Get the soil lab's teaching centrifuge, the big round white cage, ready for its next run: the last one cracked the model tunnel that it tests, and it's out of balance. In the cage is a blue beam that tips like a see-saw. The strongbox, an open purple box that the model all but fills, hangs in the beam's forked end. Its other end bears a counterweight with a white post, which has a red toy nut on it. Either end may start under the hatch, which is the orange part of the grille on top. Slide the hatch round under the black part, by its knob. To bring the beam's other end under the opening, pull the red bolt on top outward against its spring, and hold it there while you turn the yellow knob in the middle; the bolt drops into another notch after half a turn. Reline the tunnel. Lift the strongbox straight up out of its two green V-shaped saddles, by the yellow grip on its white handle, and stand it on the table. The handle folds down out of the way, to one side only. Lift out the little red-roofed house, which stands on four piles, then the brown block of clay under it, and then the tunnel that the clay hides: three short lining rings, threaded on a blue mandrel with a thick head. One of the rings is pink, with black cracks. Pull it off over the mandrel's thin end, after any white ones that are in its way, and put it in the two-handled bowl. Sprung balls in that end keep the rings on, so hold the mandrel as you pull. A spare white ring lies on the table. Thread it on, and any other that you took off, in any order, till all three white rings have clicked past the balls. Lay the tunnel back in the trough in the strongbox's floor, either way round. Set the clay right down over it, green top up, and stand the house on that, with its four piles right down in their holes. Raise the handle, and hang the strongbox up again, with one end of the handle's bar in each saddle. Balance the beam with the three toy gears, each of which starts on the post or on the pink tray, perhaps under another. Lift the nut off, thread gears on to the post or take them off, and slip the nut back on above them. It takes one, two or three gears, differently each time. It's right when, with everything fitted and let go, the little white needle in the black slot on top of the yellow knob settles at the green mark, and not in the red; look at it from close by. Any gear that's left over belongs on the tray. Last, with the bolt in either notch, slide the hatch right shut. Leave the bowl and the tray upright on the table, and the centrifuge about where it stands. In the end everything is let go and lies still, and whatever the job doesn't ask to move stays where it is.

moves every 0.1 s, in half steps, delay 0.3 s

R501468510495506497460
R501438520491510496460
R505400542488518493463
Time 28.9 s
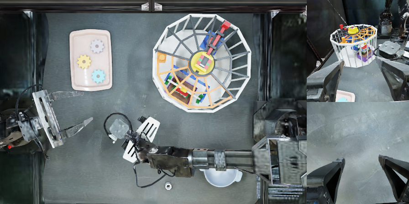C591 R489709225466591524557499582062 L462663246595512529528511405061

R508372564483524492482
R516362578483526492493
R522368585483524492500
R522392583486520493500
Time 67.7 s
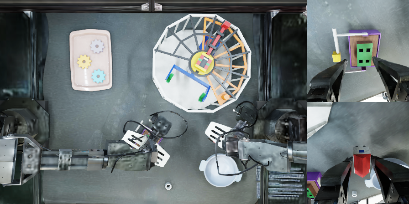C591 R561707218499600500585501447030 L497707210501600501585500447049

R524532504500502492490 L505488497
R519530503500502492490 L505488497
R518530504500502494490 L501490498
R515530502500502494490 L502492499
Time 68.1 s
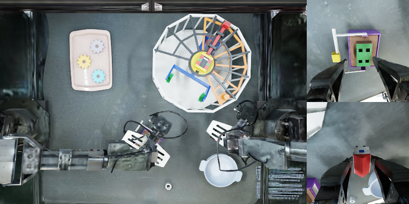C591 R563712218500600500585500448030 L498707210501600501585499447049

R518530504500500494490 L500494500
R517528502500500494490
R517524502500502492490
R517518502500502494490
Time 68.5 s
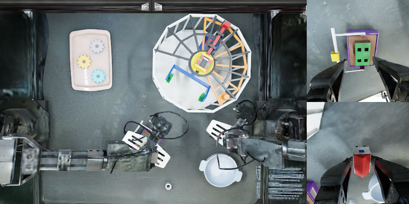C591 R563715218500600500585500448030 L498707210502600501585499447049

R515514502500502494490
R517514502500500494490
R515512502500502494490
R515512502500502494490
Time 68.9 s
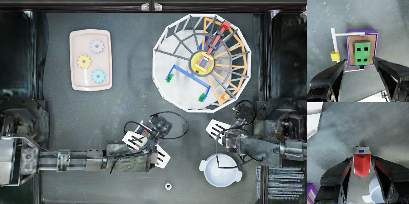C591 R564716218500600500585500448030 L498706210502600501585498447049

R513510501
R509506502
R504504501
hold
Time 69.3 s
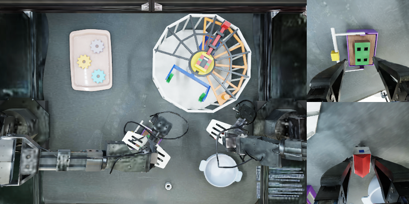C591 R565717219501600500585499448030 L498706210503600501585498447049

hold
hold
hold
R500500500500500500515 L505524495500502500500
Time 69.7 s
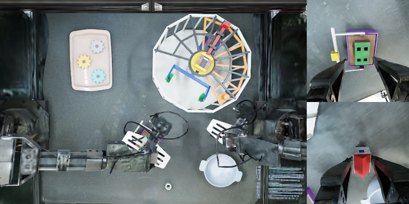C591 R565718219503600500585498447030 L498706210503600501585498447049

R500500500500500500515 L509548487500504500500
R500500500500500500510 L505556488501504504500
L500554494500504506500
R500470500498500509500 L496538501500502506500
R500446500498500515500 L494526502
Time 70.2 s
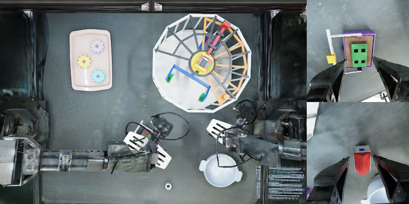C591 R565718219503600500585498447043 L500709209504600500584496446049

R500450500499500513500 L494518502
R498454501500498508500 L494518502
R496456499500498506500 L495516503
R489454499500498506500 L495516503
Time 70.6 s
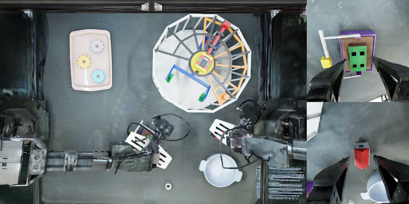C591 R565713219498600500585501447043 L500712208504600500584497445049

R485458498500498506500 L497512503
R485462498500498506500 L497508503
R485466498500498506500 L499504502
R485470498500498506500
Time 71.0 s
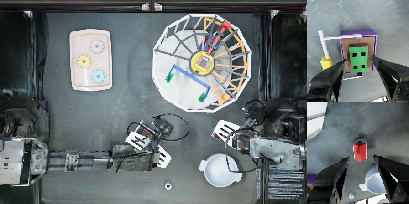C591 R566707219496600499584503447043 L500714208502600500584498445049

R487472497500498506500
R491474498
R496476499499498502500
R498480499
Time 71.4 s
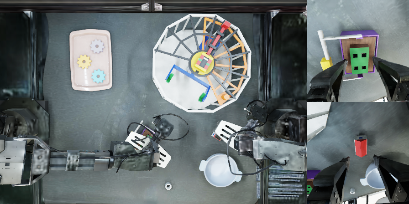C591 R566703219495600499584504447043 L499714208502600500584499445049

R494484500
R489486499
R489488499
R489488499
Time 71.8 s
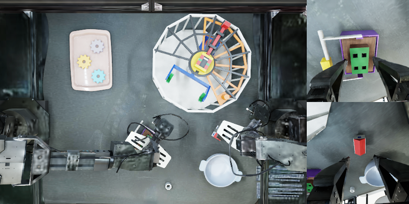C591 R567701219496600499584503446043 L499714208502600500584499445049

R489488499
R493492498
R496494499
R496496499
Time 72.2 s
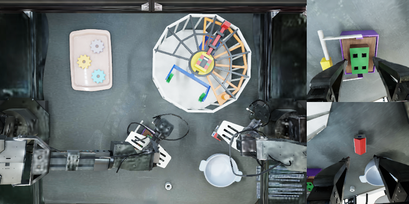C591 R566700219495600499585504447043 L499714208502600500584499445049

hold
hold
hold
L500500500500500500476
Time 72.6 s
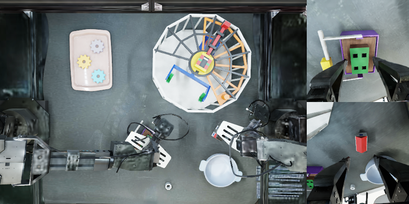C591 R565699219494600499585505447043 L499714208502600500584499445049

L500500500502500499476
L500500500502500499487
L499500498500500500492
L499500498500500500492
L499500498500500500492
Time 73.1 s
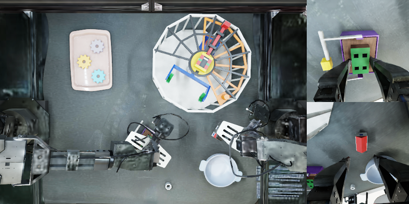C591 R565699219494600499585505447043 L499714208502600500584499445034

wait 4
L500480500501500498490
L500458500500500494490
L502438499499502490490
L501422498497500488490
L474428488498502492490
L451436480
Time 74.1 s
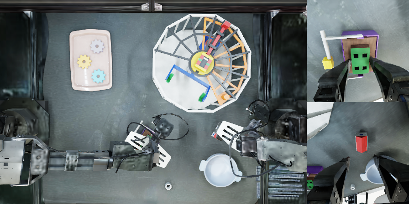C591 R565699219494600499585505447043 L499712208502600501584498445034

L446448475
L440458468499504498490
L433462466500506500490
L427462465
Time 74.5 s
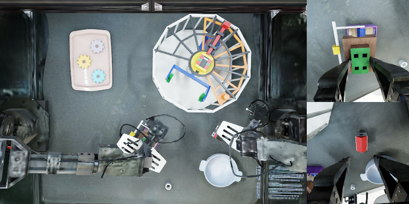C591 R565699219494600499585505447043 L495702207506600500584495445034

L448472476
L448476476500504500490
L437476473501504502490
L425472466501506502490
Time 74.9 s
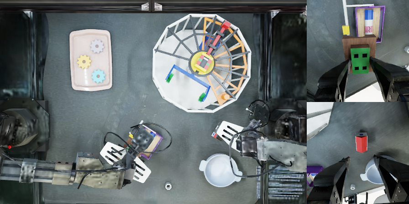C591 R565699219494600499585505447043 L484696202506600500582495443034

L447480472
L451508478
L447532479499504502490
L438544475499504504490
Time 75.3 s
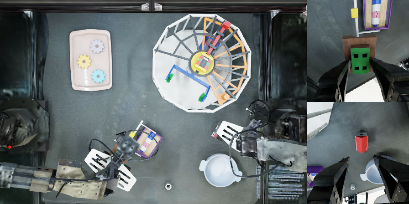C591 R565699219494600499585505447043 L474692198505600501581496442034

L457530476
L454524475501504502490
L441528472
L429532467501506502490
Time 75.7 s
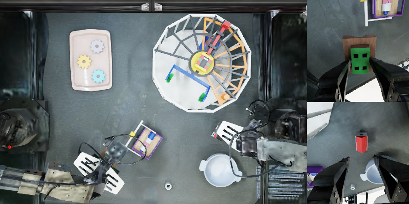C591 R565699219494600499585505447043 L465697195504600501580498440034

L448522476499506502490
L449522478
L440528476501502502490
L430532469501504504490
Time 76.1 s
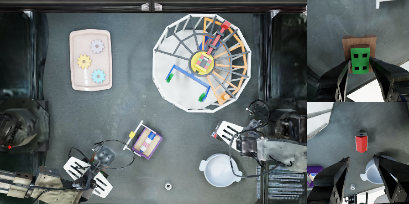C591 R565699219494600499585505447043 L455701191503600501579499439034

L446524475501506504490
L459528486
L466536490501502504490
L469538492
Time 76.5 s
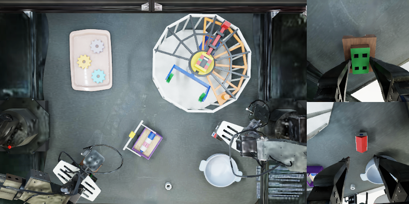C591 R565699219494600499585505447043 L446705187502600502578499438034

L473534491502502506490
L474532494504502507490
L478528495502500506490
L485526498
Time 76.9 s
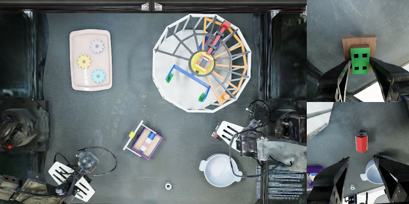C591 R565699219494600499585505447043 L441710185502600501578499437034

L491526498
L493526498
L493526498
L491522498
